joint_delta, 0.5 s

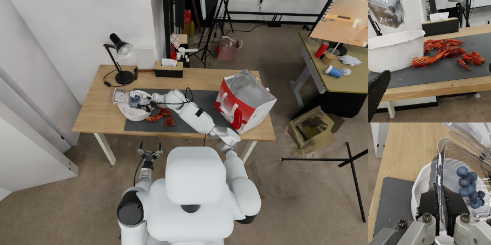R joints 8 89 -27 68 10 -35 -46, 598 303 213, 30 77 -56, 91 -5 42, 9. L joints 103 -86 -31 -131 0 1 1, 419 212 101, 100 -2 -7, -3 -100 -6, 100. Camera -148 37 1151, 56 -2 -83, 0 -100 2

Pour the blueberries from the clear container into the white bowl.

R449521536487531471556494
